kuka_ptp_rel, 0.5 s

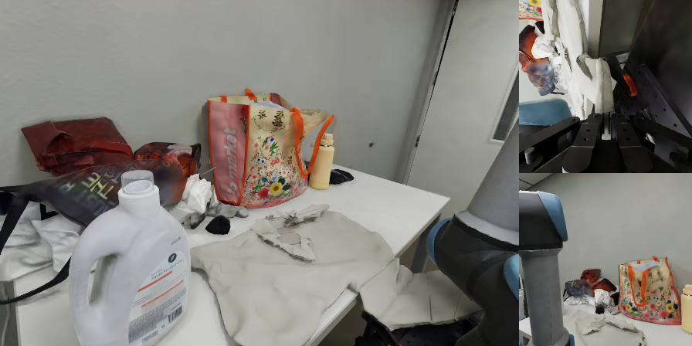R joints -304 -81 134 -77 -81 -77, 76 -199 54, 64 66 -40, -39 -18 -90, 4. Camera 27 569 446, 74 -59 -32, -60 -80 8

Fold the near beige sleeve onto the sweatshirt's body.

PTP_REL {A1 11.56, A2 -9.68, A3 -3.11, A4 2.69, A5 -0.20, A6 22.02}
GRIP(0.3)
